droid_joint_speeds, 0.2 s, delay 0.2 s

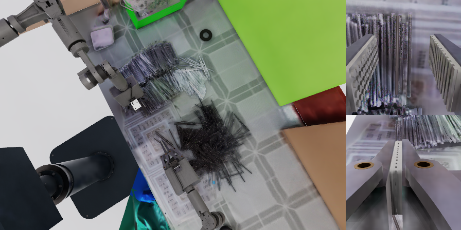R joints -76 72 87 -98 95 75 -66, 417 -109 132, 0 89 -45, 100 -1 -1, 0. L joints 9 73 -19 -93 -84 73 3, 413 82 93, -1 -25 -97, -100 1 0, 39. Camera 466 -110 1049, 5 9 -99, 84 -54 -1

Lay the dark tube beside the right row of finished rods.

[0.00, 0.00, 0.00, 0.00, 0.00, 0.00, 0.00, 1.00, 0.00, -0.13, -0.05, -0.18, -0.03, 0.06, -0.06, 0.50]
